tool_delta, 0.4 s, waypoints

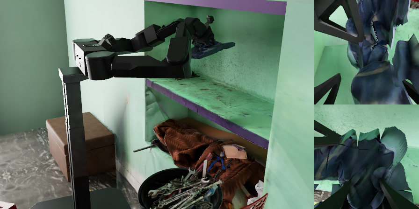R 267 314 1743, 59 67 44, 60 0 -80, 42. L 276 317 1827, 60 34 -72, -24 94 24, 85. Camera 626, 0 34 94, 100 0 0

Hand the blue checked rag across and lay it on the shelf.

R500500500500500500458 L498499501500500500421
